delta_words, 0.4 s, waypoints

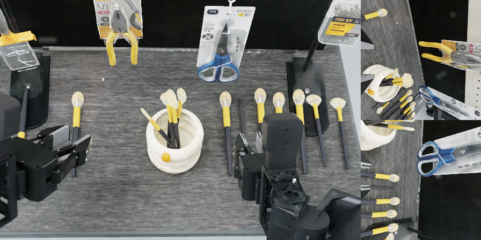R 140 734 345, -9 57 82, 100 3 9, 23. L -145 663 313, 48 53 70, 87 -17 -47, 36. Camera 875, 2 88 47, 100 -3 0

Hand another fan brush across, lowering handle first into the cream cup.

R right 17 down 66 away 5 tipnear 9 cw 5 tipright 2 close 4 L right 0 tipaway 0 open 1
